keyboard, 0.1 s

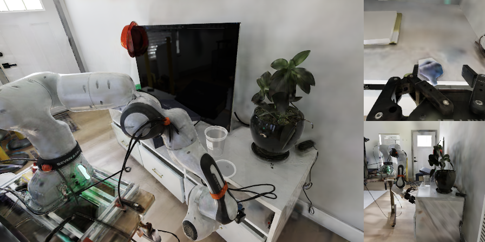R 192 813 521, 65 49 58, 68 -4 -73, 79. Camera 1168, -4 52 85, 100 9 0

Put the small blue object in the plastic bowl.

> x1
